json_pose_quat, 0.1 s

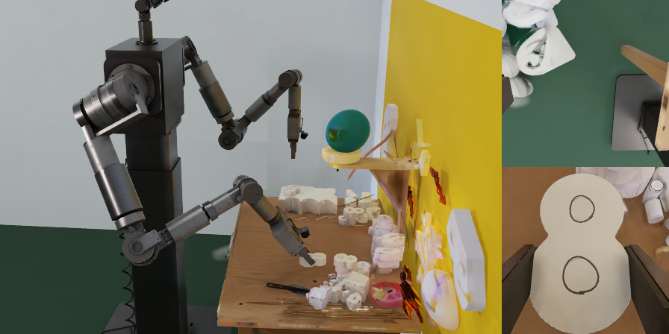R 527 -288 57, 62 14 -78, 23 -97 0, 42. L 456 410 141, 1 -4 -100, -2 -100 4, 80. Camera 522 -1838 896, -10 93 -34, 99 10 0
{"right": {"position": [0.527, -0.288, 0.057], "rotation": [0.037, -0.936, -0.109, -0.333], "gripper": 0.042}, "left": {"position": [0.456, 0.410, 0.141], "rotation": [0.020, 1.000, -0.008, 0.006], "gripper": 0.080}}

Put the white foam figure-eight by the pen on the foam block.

{"right": {"position": [0.527, -0.286, 0.057], "rotation": [0.037, -0.935, -0.105, -0.336], "gripper": 0.036}}
